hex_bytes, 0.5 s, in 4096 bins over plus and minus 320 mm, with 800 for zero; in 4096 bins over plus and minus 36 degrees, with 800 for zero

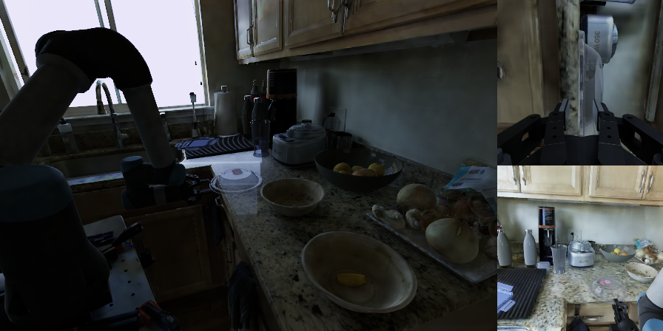R -186 420 860, 95 0 30, 0 -100 0, 30. Camera 424, -2 37 93, 100 4 0

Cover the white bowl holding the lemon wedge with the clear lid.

80280181C800800800A54
